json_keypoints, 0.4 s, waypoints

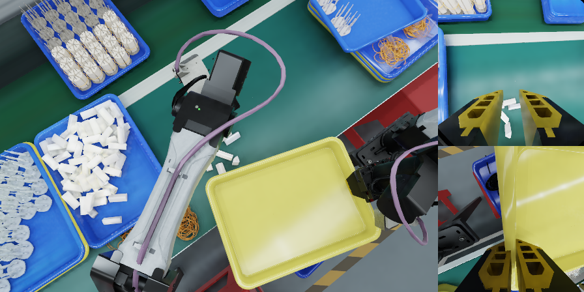R -4 -203 97, 11 24 -97, 27 93 26, 4. L 338 -38 144, 47 -19 -86, -10 -98 17, 25. Camera 124 85 744, 18 -14 -97, -58 -81 1
{"right": {"points": [-17.8, -231.5, 213.2, -7.4, -214.3, 94.3, -1.1, -192.3, 100.4]}, "left": {"points": [281.2, -15.0, 247.0, 335.7, -60.0, 147.6, 340.2, -16.3, 140.3]}}

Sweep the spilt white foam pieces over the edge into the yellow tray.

{"right": {"points": [-45.7, -210.0, 195.6, -44.5, -188.8, 77.1, -44.3, -169.5, 82.2]}, "left": {"points": [289.8, -27.0, 196.3, 342.4, -68.8, 94.4, 346.0, -25.0, 88.0]}}
